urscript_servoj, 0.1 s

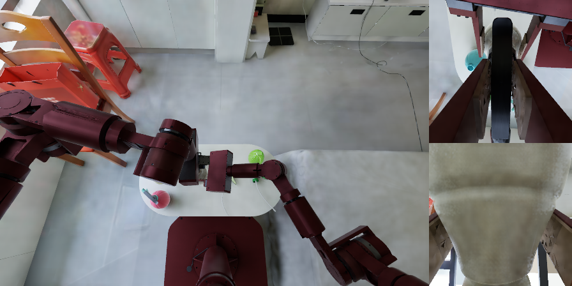R joints 130 -96 -114 -67 58 62 102, 397 71 311, 8 84 -54, -100 10 0, 55. L joints -10 94 8 -99 -76 86 -17, 398 71 412, 0 1 -100, -100 -4 0, 13. Base. Head 0 70. Camera 271 1 977, 34 0 -94, 0 -100 0
servoj([2.2635, -1.6674, -1.9886, -1.1637, 1.0135, 1.0778, 1.7770]) # right
rq_move(67) # right
servoj([-0.1731, 1.6472, 0.1392, -1.7321, -1.3266, 1.4977, -0.3007]) # left
rq_move(210) # left
set_base([0.000, 0.000, 0.0000])
set_head([0.0001, 1.2219])

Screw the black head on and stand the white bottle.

servoj([2.2685, -1.6727, -1.9841, -1.1638, 1.0096, 1.0766, 1.7863]) # right
rq_move(201) # right
servoj([-0.1843, 1.6460, 0.1561, -1.7311, -1.3349, 1.4768, -0.1185]) # left
rq_move(255) # left
set_base([0.000, 0.000, 0.0002])
